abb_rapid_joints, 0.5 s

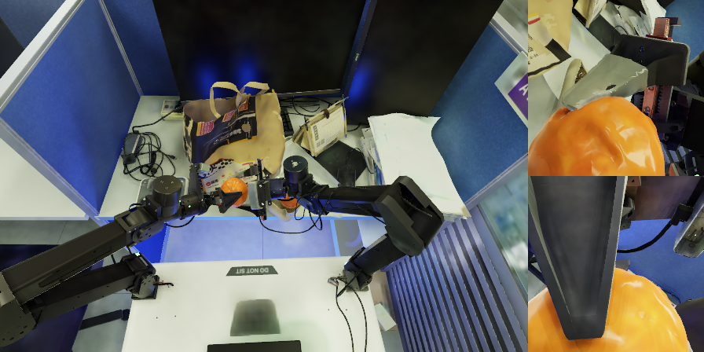R joints 42 84 35 38 -48 -49, 203 44 180, -1 99 -14, 79 10 61, 73. L joints -45 45 25 1 14 -44, 189 57 188, 47 -82 -34, -43 -54 72, 87. Camera -193 -13 838, 56 -3 -83, -3 -100 2
T_ROB_R: MoveAbsJ [41.6,84.0,34.8,37.7,-47.6,-49.2], vmax, fine, tool0;
T_ROB_R: g_MoveTo 73.1;
T_ROB_L: MoveAbsJ [-44.8,45.3,24.7,0.9,14.2,-43.9], vmax, fine, tool0;
T_ROB_L: g_MoveTo 87.1;

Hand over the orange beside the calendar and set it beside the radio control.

T_ROB_R: MoveAbsJ [41.6,84.0,34.8,37.7,-47.6,-49.4], vmax, fine, tool0;
T_ROB_R: g_MoveTo 32.6;
T_ROB_L: MoveAbsJ [-46.0,49.7,25.0,6.0,13.4,-44.7], vmax, fine, tool0;
T_ROB_L: g_MoveTo 30.3;
